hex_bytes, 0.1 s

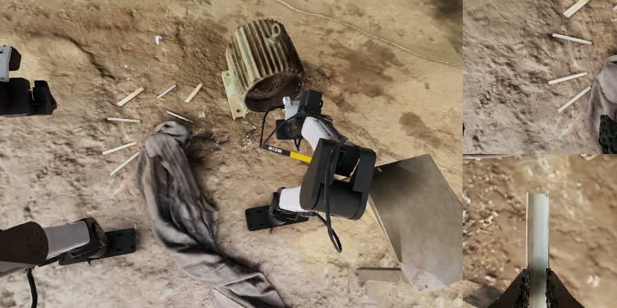R 256 718 439, -6 89 45, 99 1 12, 14. L -391 458 310, -9 89 45, 99 1 17, 94. Camera 778, 9 90 42, 100 -10 0

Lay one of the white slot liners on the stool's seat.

80789F7417B0804867FFF800800800800800800000
